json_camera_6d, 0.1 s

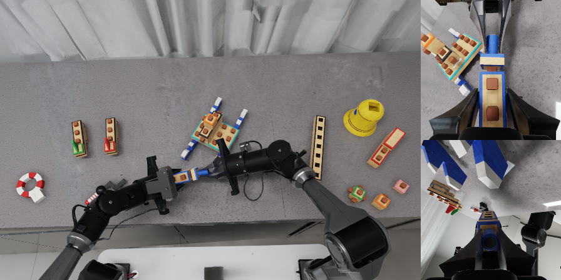R -19 91 826, -86 26 44, 28 96 0, 16. L -89 108 835, 64 -16 75, 23 97 1, 31. Camera 888, -2 -42 -91
{"right": {"position": [-0.019, 0.091, 0.826], "rotation": [0.423, -0.127, 0.897, 0.285, 0.959, 0.001], "gripper": 0.016}, "left": {"position": [-0.089, 0.108, 0.835], "rotation": [0.728, -0.165, -0.665, 0.231, 0.973, 0.012], "gripper": 0.031}}

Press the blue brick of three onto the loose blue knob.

{"right": {"position": [-0.020, 0.091, 0.826], "rotation": [0.424, -0.127, 0.897, 0.285, 0.959, 0.001], "gripper": 0.000}, "left": {"position": [-0.089, 0.108, 0.835], "rotation": [0.729, -0.166, -0.665, 0.233, 0.972, 0.013], "gripper": 0.000}}
